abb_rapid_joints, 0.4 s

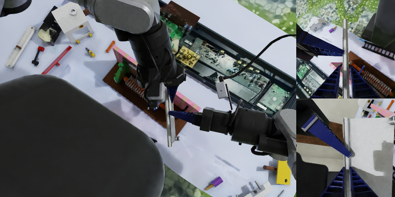R joints -62 -64 91 -81 6 -69 33, 254 -82 301, -27 94 -23, 33 -14 -93, 12. L joints -81 46 -74 -97 -66 -59 2, 274 -52 306, -36 -52 -77, -53 80 -29, 22. Camera 145 -71 989, 15 10 -98, 54 -84 0
T_ROB_R: MoveAbsJ [-62.2,-64.4,90.9,-81.2,6.5,-68.6,33.4], vmax, fine, tool0;
T_ROB_R: g_MoveTo 11.9;
T_ROB_L: MoveAbsJ [-80.7,46.2,-74.4,-97.3,-65.9,-58.9,2.5], vmax, fine, tool0;
T_ROB_L: g_MoveTo 22.5;

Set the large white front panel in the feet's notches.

T_ROB_R: g_MoveTo 25.3;
T_ROB_L: MoveAbsJ [-80.6,46.2,-74.6,-97.5,-66.0,-58.8,2.4], vmax, fine, tool0;
T_ROB_L: g_MoveTo 0.0;
